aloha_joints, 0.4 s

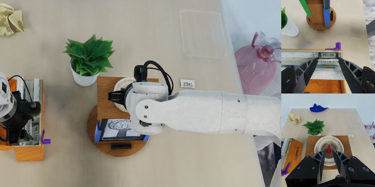R joints 28 -70 -19 -105 167 1 -75, 461 3 282, 55 -4 -83, -6 -100 1, 19. L joints 2 -22 5 -89 -22 18 -74, 420 281 157, 1 -35 -94, -100 -2 0, 55. Camera 11 193 1170, 45 -21 -87, -9 -98 19
[0.026, -0.378, 0.090, -1.560, -0.386, 0.309, -1.294, 0.70, 0.487, -1.214, -0.325, -1.828, 2.923, 0.009, -1.308, 0.24]

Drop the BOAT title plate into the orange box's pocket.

[0.041, -0.384, 0.096, -1.554, -0.386, 0.302, -1.278, 0.18, 0.487, -1.214, -0.325, -1.828, 2.923, 0.009, -1.308, 0.25]
